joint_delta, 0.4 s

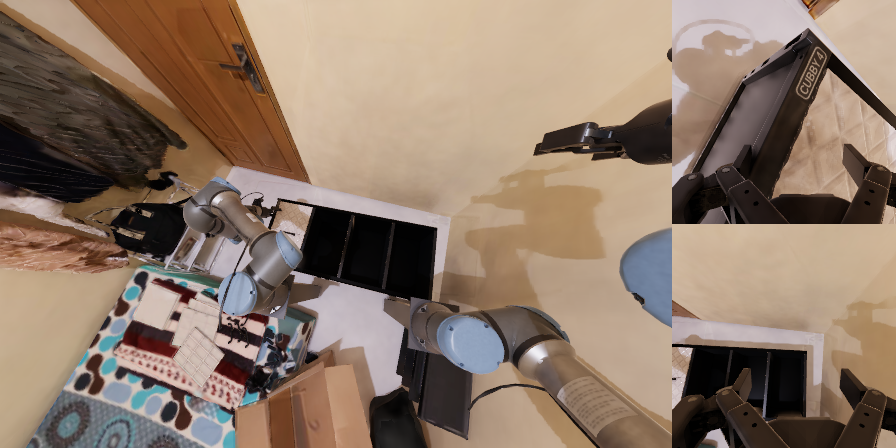R joints -73 -54 -111 -77 82 15, 374 -362 1275, 49 1 -87, -1 -100 -1, 88. L joints -31 -189 -71 -16 60 32, 512 641 319, 37 -34 -86, 38 -79 48, 88. Camera 71 -20 1598, 31 15 -94, 18 -98 -10

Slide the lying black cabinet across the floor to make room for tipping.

L482497504500499486499
